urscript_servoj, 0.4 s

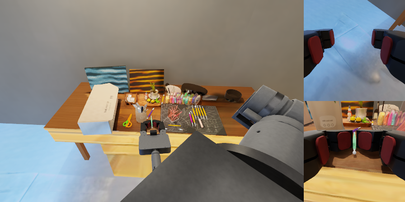R joints 102 -98 49 39 -84 -75 -56, 642 -524 21, 76 -62 -21, -63 -77 1, 2. L joints -82 -92 107 -96 21 45 -28, 702 411 -63, 73 0 -68, 2 -100 2, 106. Torso joints 569. Base. Head -43 39. Camera 116 -39 789, 57 -53 -63, -68 -73 0
servoj([1.7741, -1.7151, 0.8557, 0.6876, -1.4717, -1.3007, -0.9762]) # right
rq_move(251) # right
servoj([-1.4350, -1.5973, 1.8613, -1.6739, 0.3707, 0.7813, -0.4959]) # left
rq_move(0) # left
set_torso([0.569])
set_base([0.000, 0.000, 0.0000])
set_head([-0.7494, 0.6793])

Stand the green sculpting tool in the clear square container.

servoj([1.7574, -1.6938, 0.8322, 0.7922, -1.4336, -1.3156, -1.0513]) # right
rq_move(255) # right
set_base([0.000, 0.000, -0.0002])
set_head([-0.7478, 0.6795])
